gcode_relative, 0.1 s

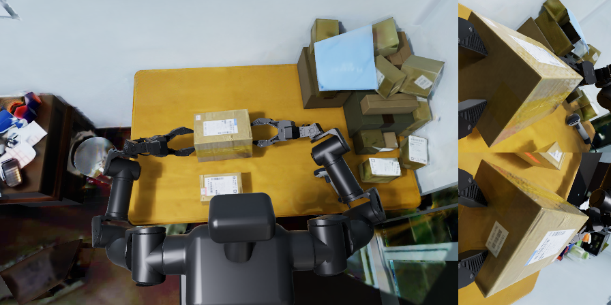R 469 -100 136, 17 86 -49, 93 3 38, 60. L 456 146 129, 28 -89 -34, -83 -5 -56, 61. Camera -11 29 1258, 34 -2 -94, -5 -100 1

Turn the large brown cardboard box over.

T1 G91 G1 X1.5 Y-3.2 Z-12.5 A-1.6 B-3.7 C-1.1 S59.9
T2 G91 G1 X1.7 Y-2.3 Z-11.7 A1.8 B-3.6 C1.4 S60.1
